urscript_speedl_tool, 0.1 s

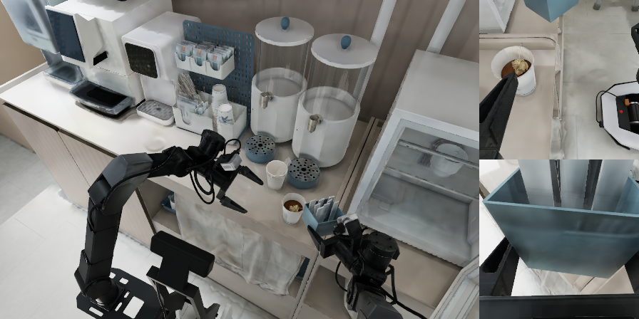R 219 721 430, -38 25 89, 92 3 38, 79. L 25 695 507, 84 33 -42, -45 0 -89, 100. Camera 880, -1 73 68, 100 1 0

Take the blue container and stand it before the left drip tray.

speedl(in_tool([0.072, -0.215, 0.173, 1.04, -0.02, -0.24]), a=5) # right
rq_move(73) # right
speedl(in_tool([0.054, 0.024, -0.044, -0.33, 0.02, 0.13]), a=5) # left
rq_move(0) # left
